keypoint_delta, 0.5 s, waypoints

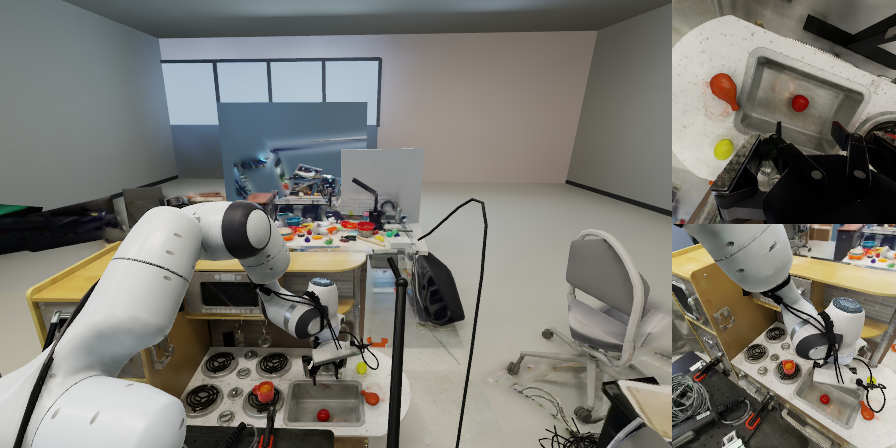R -33 783 848, 1 100 1, -94 1 -33, 70. Camera 884, 0 30 95, 100 0 0

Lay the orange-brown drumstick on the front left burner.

R656517508486502511512499479
